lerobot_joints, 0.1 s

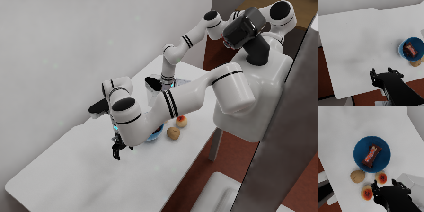R joints 76 106 23 48 85 -58 -191, 364 -49 79, 6 3 -100, 91 -40 4, 61. L joints -44 -68 -44 -83 -80 71 153, 322 300 153, -1 0 -100, -16 -99 0, 62. Camera -136 744 1006, 40 -60 -70, -83 -56 0
{"right_j1.pos": 76.4, "right_j2.pos": 106.1, "right_j3.pos": 22.8, "right_j4.pos": 48.2, "right_j5.pos": 84.7, "right_j6.pos": -58.5, "right_j7.pos": -190.9, "right_grip.pos": 98, "left_j1.pos": -43.9, "left_j2.pos": -68.1, "left_j3.pos": -43.5, "left_j4.pos": -83.5, "left_j5.pos": -80.1, "left_j6.pos": 71.0, "left_j7.pos": 152.8, "left_grip.pos": 99}

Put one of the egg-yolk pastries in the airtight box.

{"right_j1.pos": 76.2, "right_j2.pos": 106.9, "right_j3.pos": 22.7, "right_j4.pos": 47.1, "right_j5.pos": 84.6, "right_j6.pos": -58.0, "right_j7.pos": -191.7, "right_grip.pos": 99, "left_j1.pos": -43.9, "left_j2.pos": -68.1, "left_j3.pos": -43.5, "left_j4.pos": -83.5, "left_j5.pos": -80.1, "left_j6.pos": 71.0, "left_j7.pos": 152.8, "left_grip.pos": 100}
